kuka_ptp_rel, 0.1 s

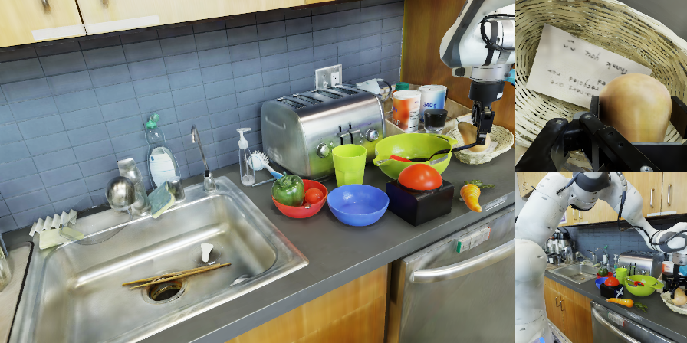R joints -6 33 -29 -105 21 133 -89, 540 -345 66, 0 0 -100, -68 73 0, 67. Camera -25 587 481, 83 -36 -43, -45 -89 -12

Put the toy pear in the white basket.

PTP_REL {A1 -0.14, A2 0.29, A3 0.17, A4 0.03, A5 0.13, A6 0.25, A7 -0.09}
GRIP(27.3)
